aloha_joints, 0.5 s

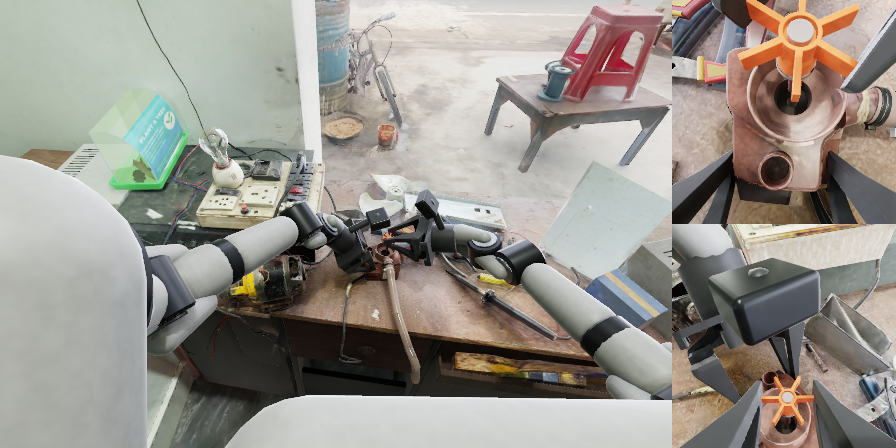R joints -7 33 -21 -93 16 1 -51, 553 -56 112, 33 88 -34, 93 -35 -1, 32. L joints -31 20 -48 -74 5 23 -43, 551 -9 40, 14 -60 -79, -97 -23 0, 55. Torso joints 707. Base. Camera 64 61 639, 71 0 -71, 1 -100 1
[-0.544, 0.354, -0.845, -1.288, 0.081, 0.398, -0.750, 0.61, -0.122, 0.578, -0.364, -1.617, 0.273, 0.023, -0.884, 0.36, 0.707, 0.000, 0.000, 0.000]

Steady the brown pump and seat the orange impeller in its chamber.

[-0.544, 0.354, -0.845, -1.288, 0.081, 0.398, -0.750, 0.56, -0.125, 0.574, -0.368, -1.612, 0.270, 0.017, -0.890, 0.31, 0.707, 0.000, 0.000, 0.000]
